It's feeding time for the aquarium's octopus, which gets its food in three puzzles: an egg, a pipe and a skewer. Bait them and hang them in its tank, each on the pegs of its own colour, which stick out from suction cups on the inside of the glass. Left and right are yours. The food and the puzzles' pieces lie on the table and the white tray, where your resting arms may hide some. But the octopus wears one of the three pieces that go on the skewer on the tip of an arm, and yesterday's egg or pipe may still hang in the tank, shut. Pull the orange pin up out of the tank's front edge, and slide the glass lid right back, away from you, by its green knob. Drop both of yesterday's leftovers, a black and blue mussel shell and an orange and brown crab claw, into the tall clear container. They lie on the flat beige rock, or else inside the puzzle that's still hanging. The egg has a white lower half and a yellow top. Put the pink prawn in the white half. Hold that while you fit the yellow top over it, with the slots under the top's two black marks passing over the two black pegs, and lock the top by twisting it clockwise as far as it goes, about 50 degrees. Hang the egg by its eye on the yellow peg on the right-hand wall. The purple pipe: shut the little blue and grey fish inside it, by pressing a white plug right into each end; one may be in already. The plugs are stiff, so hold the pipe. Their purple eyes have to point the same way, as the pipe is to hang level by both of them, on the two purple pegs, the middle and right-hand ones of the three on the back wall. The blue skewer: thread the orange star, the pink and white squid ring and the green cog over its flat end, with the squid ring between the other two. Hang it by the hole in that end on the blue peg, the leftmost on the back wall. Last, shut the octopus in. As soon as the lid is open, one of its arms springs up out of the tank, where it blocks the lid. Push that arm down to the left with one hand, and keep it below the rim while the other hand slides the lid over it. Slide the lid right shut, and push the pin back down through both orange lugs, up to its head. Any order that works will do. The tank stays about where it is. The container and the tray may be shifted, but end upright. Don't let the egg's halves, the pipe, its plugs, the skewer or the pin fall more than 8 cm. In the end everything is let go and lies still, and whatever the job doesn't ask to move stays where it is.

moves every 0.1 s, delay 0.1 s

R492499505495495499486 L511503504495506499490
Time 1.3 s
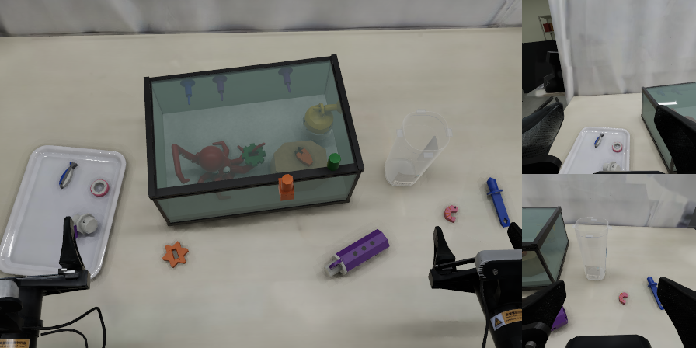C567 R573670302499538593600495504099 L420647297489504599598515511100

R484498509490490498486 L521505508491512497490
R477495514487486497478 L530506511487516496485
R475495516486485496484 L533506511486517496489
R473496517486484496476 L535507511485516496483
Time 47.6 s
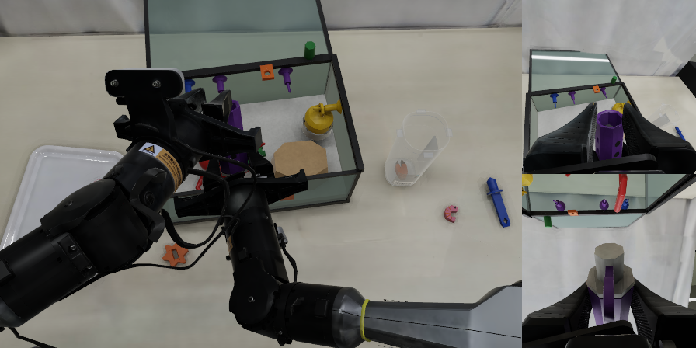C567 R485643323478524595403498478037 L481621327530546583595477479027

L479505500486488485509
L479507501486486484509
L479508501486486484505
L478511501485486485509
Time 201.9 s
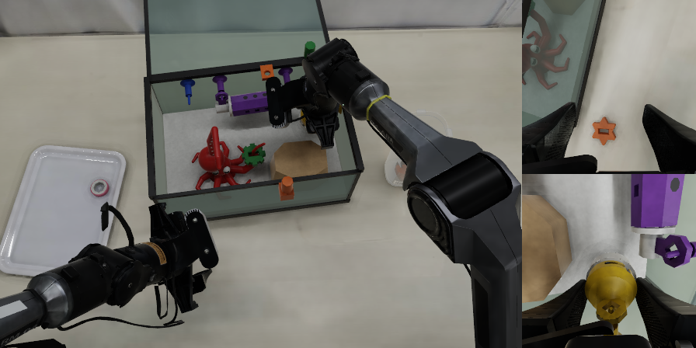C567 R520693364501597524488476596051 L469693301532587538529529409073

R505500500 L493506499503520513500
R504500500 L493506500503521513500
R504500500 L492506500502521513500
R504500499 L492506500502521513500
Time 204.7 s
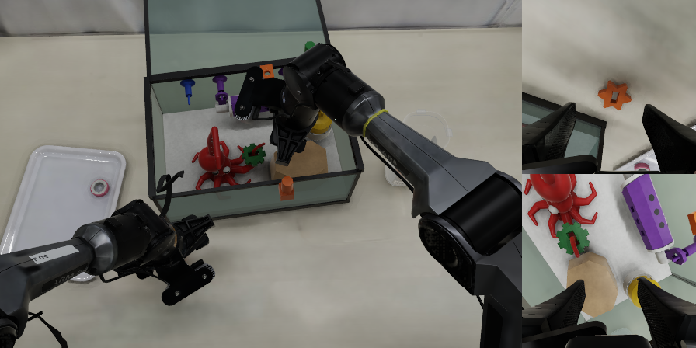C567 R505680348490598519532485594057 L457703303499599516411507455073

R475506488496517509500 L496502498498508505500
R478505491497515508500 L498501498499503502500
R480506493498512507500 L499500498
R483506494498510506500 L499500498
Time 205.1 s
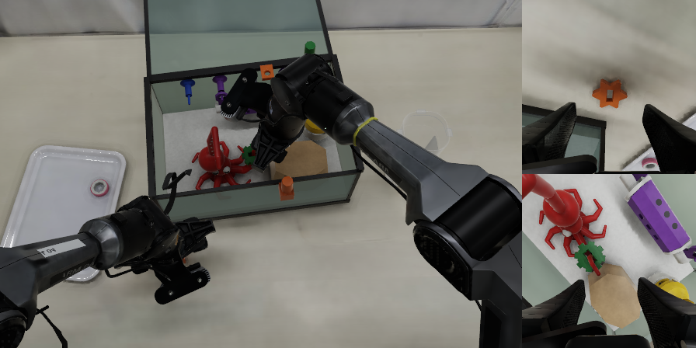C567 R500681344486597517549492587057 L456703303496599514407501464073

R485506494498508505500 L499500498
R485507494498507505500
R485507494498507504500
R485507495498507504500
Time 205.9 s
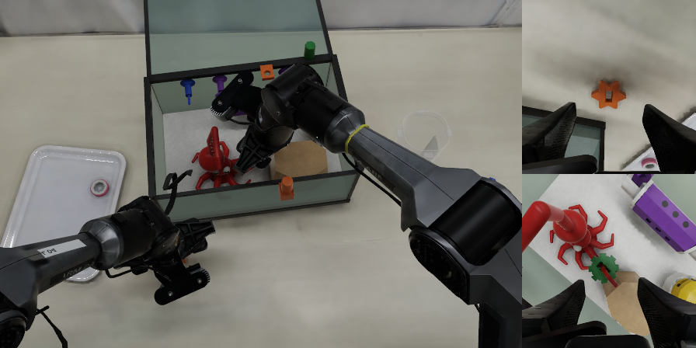C567 R495682342482597518561497579057 L456703303495599514407501464073

R494506498
R495506498
R495505499
R496504499
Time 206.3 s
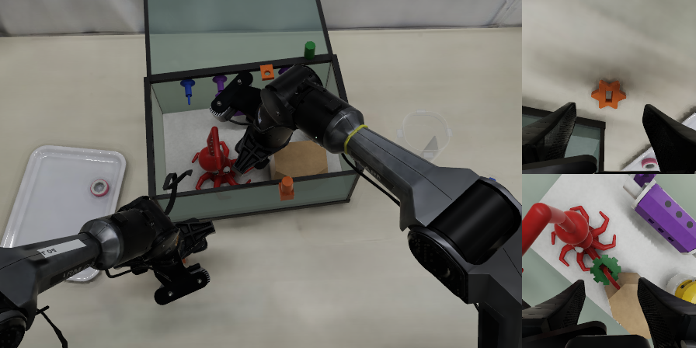C567 R494683342481597517562498579057 L456703303495599514407501464073

R498502499
hold
hold
hold
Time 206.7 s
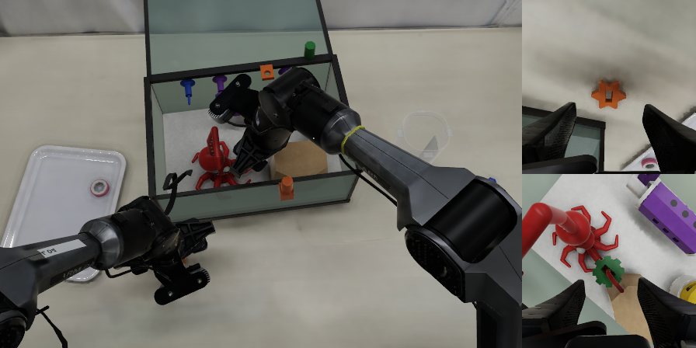C567 R493684342481597516562499579057 L456703303495599514407501464073

hold
R498508502 L499510500
R496517503 L498519501
R495524504 L498525502
R495527504 L498526503
R496522503 L499521503
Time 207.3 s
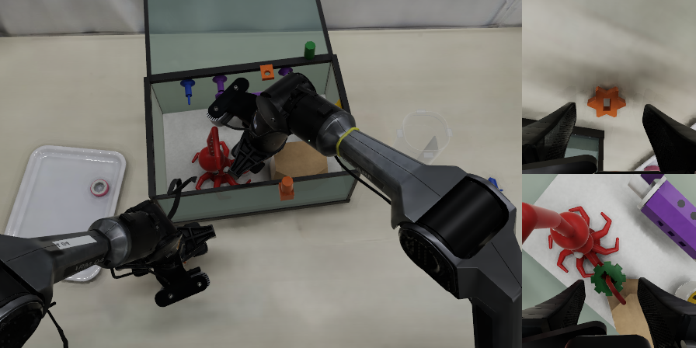C567 R492689343481597517562499579057 L455709302494599513406499466073

R497516503 L499517502
R498509501 L499511502
R500505500 L498506501
R500502500 L498504500
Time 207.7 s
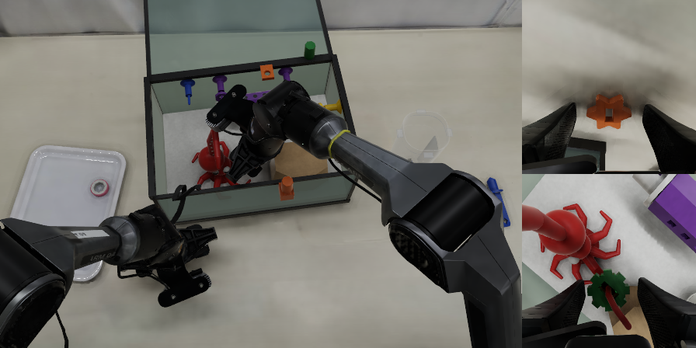C567 R491693343481597517562499579057 L455713303495599514406500466073

L498503499
L499503499
L498503499
R500501500500499500460 L499502500499499500460
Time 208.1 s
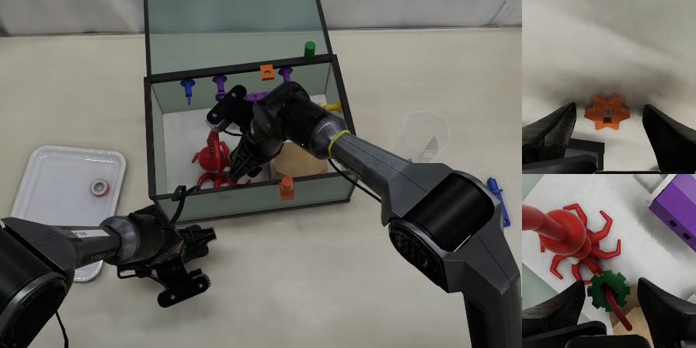C567 R491694343481597517562499579057 L455713303495599514406500466073

R500501500500499500460 L499502500499499500460
R500501500500500500460 L499501499499500500460
R501500500500500500460 L498501498499500501460
R501500500500500500460 L498501498499499501460
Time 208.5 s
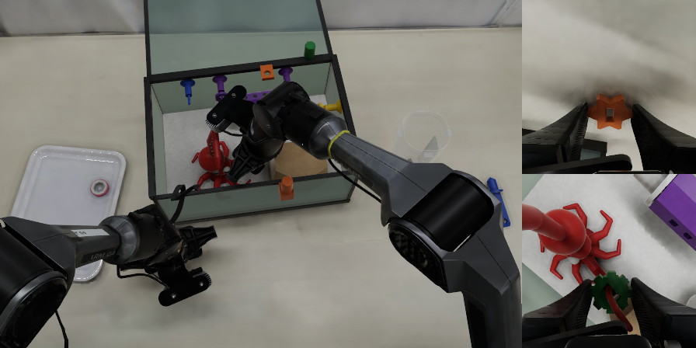C567 R491694343481597517562499579041 L455714304496599515406502466047

L498501498499499501460
L498501498
L498501498
L498501498
L498501498
R500496500499500505490 L498491498
R500491500499500511490 L498481498
R500488500498499516490 L499472499
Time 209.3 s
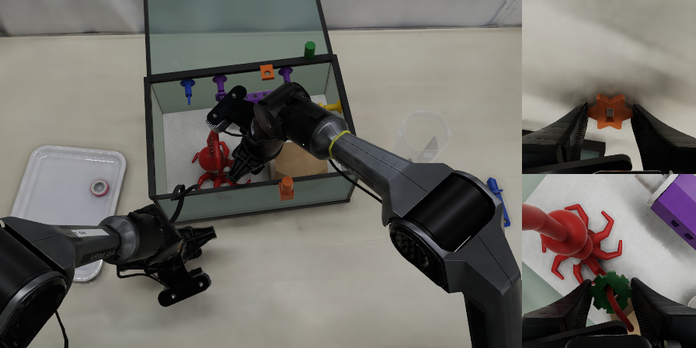C567 R491694343478596516562501579041 L454713303494599513406499465047

R501485500498499519490 L504465504
R501483500498499520490 L508473508503501497490
R500482500499499521490 L509482509504501496490
R502482500499499520490 L509489509504501496490
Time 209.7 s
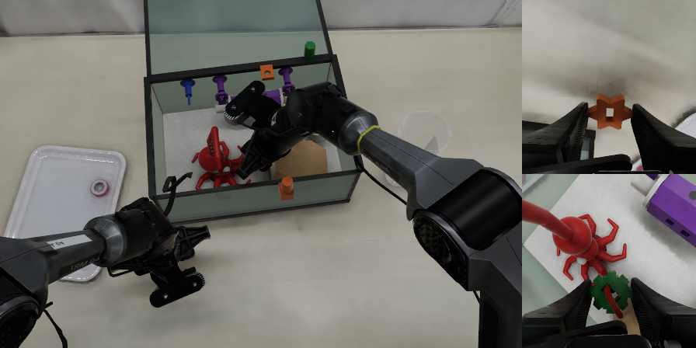C567 R491692343459591512560517578041 L452707301491599510407495465047

R505481500499499519490 L509490509504500496490
R507481501500499517490 L509491509504500496490
R508482501500498514490 L509491509505500496490
R507485500500498510490 L508492508504501497490
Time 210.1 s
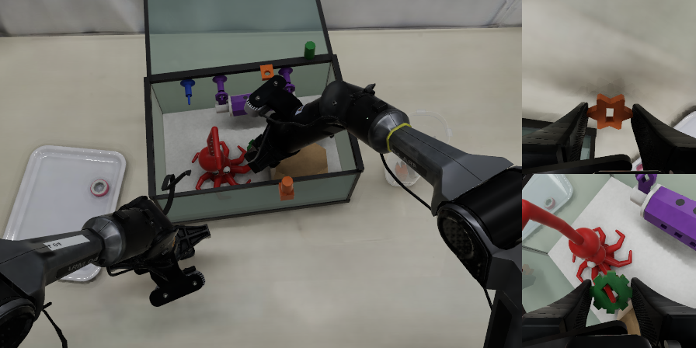C567 R492688343442581510556531577041 L453706301492599510407496465047

R507486500500498506490 L506495505503501498490
R508487500501499503490 L504498504
R509487500 L502499502
R508487500
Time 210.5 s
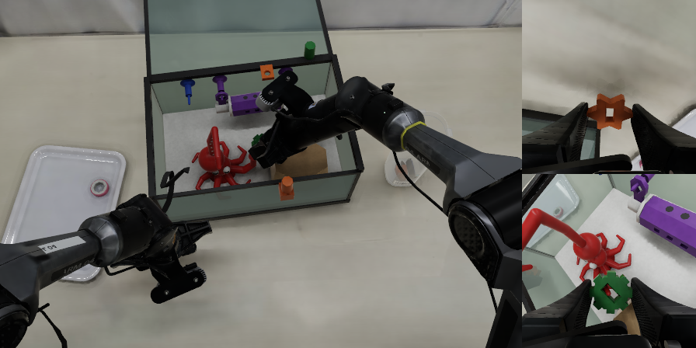C567 R494685344437577511554534577041 L454704303494599513407499464047

R508487500
R506488499
R504490499
R502492499
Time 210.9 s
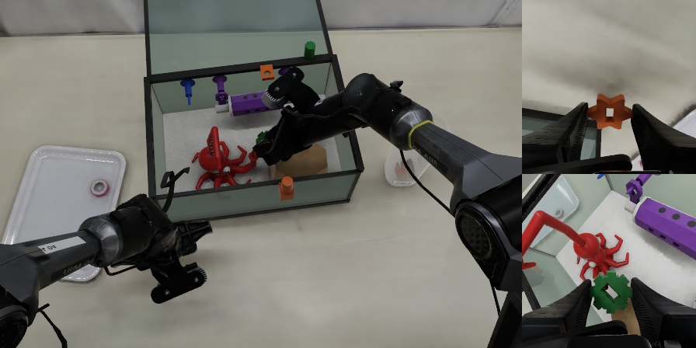C567 R496684344436576511555534577041 L454704303494599513406499465047

R501493498
R501493498
R501493498
R501494499
R501496500
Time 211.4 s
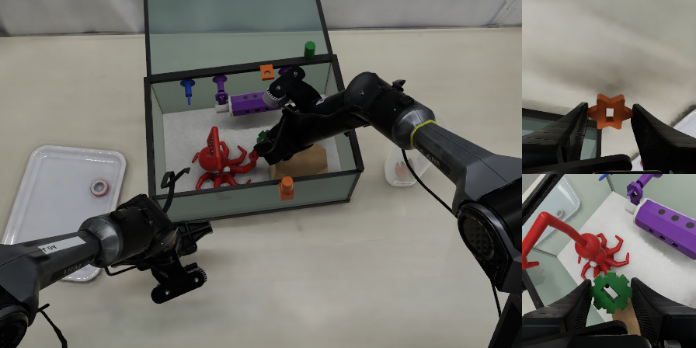C567 R496683344436576511554534577041 L454704303494599513406499465047

R500497501
R500497501
R499497501
R499498501
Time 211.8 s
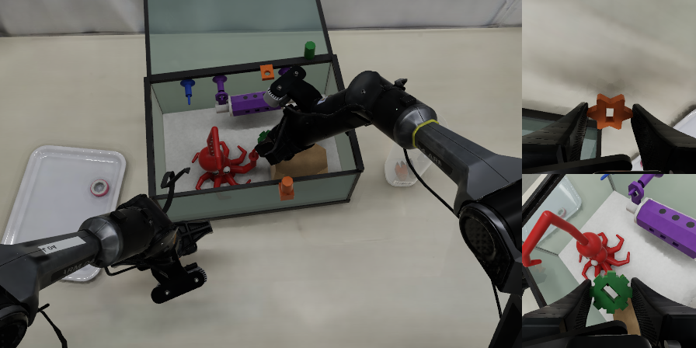C567 R497682344436576510553534577041 L454704303494599513406499465047

hold
hold
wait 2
R499492491505495496490 L495493498502493496490
R498484483511491492490 L491485497504488493490
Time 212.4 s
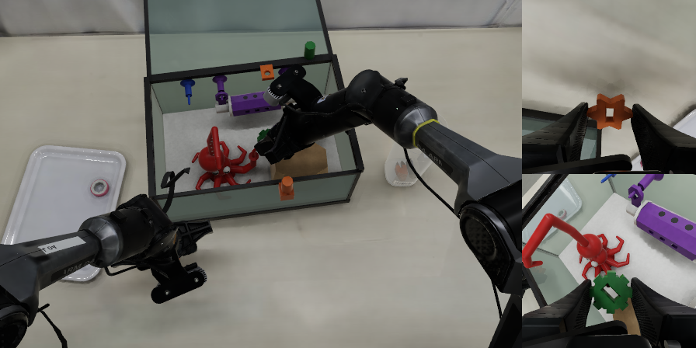C567 R497681344436576511553533578041 L454704303495599514406500465047

R495481474514487490490 L490478493506484490490
R491485469515486489490 L490476489506483489490
R490493471514486490490 L497471486508487488490
R491497474514486491490 L502467484510492488490
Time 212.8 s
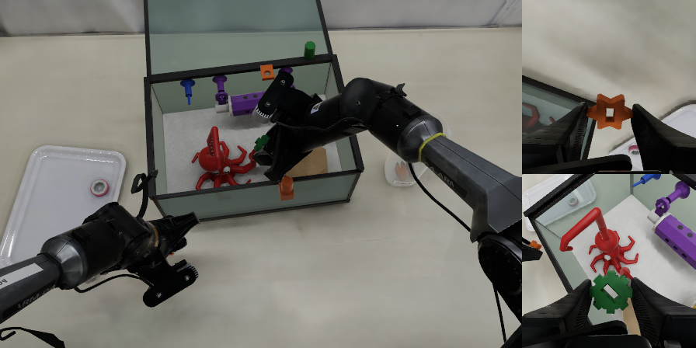C567 R495674336442580513542516590041 L452695302503597523413514453047

R494500482510490493490 L503475486507495491490
R494502482510490493490 L506476484507500492490
R494503480511488492490 L508473482508504493490
R495503483509490494490 L507479484506504495490
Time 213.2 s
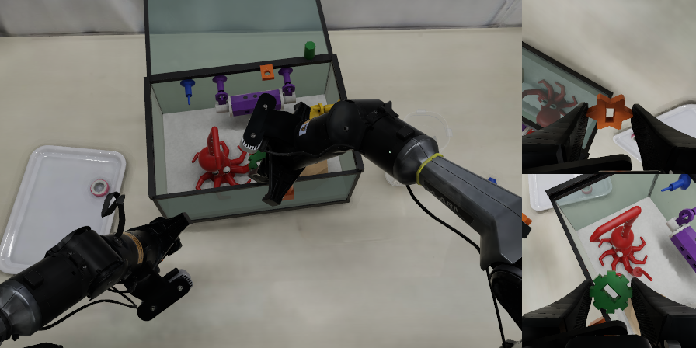C567 R493673328446583515529501596041 L455684299514592536417531453047

R495504481510488493490 L508478485507507495490
R495506479511486492490 L510475484509509494490
R496505483509489494490 L507482487506507496490
R497508481509488493490 L508483487506509497490
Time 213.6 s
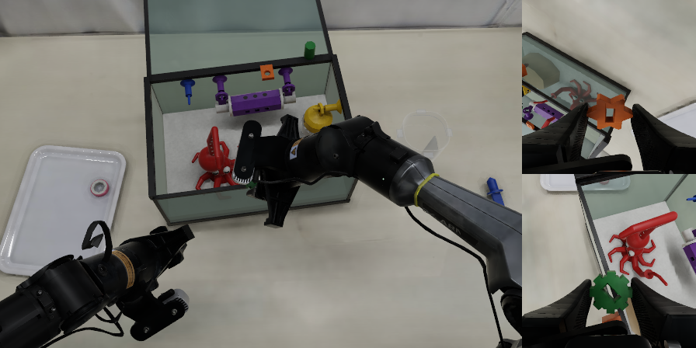C567 R492673321451586516512488599041 L461672295527585546417544467047

R497510478510486493490 L511481486508512497490
R497519472511483490490 L516477484510515497490
R498526469511482488490 L518476484510516497490
R499521479507488492490 L511485490506510498490
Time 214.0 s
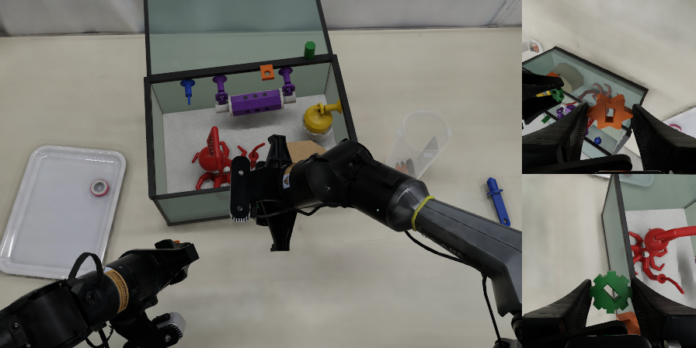C567 R492677313456588517496479598041 L465666290536579549415549483047

R499524482503494493490 L510486493506508498490
R498530482500498494490 L511486493506509498490
R497538478498499492490 L513484491507511498490
R498533484498499494490 L509488495505507499490
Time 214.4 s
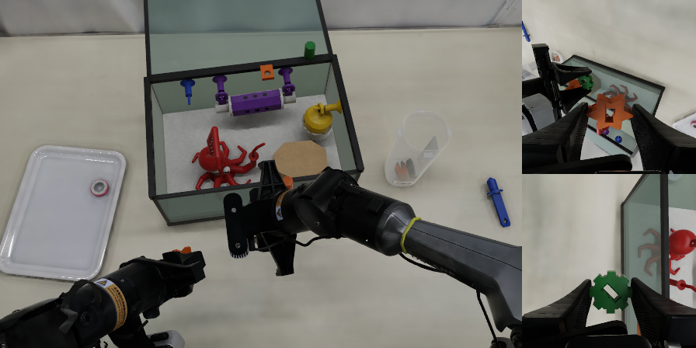C567 R492684307462591517485476596041 L469661287544575550415552498047

R496534484494506495490 L504494498502503500490
R494537483490513496490 L500498500
R494531485492512497490
R494528486491514497490
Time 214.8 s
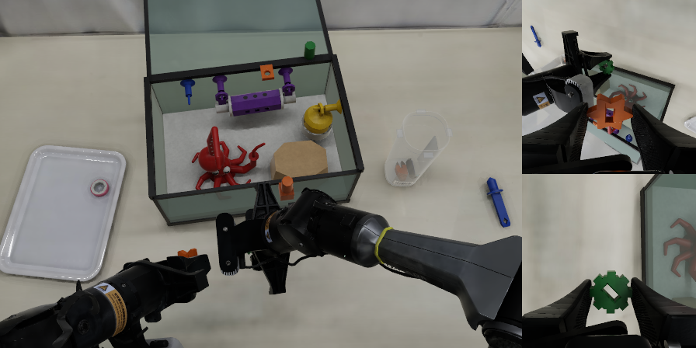C567 R491694301470595512491485598041 L471659287547573550415553503047

R492527486491517498490
R490529485489520498490
R489528486490521498490
R491520491493515500490
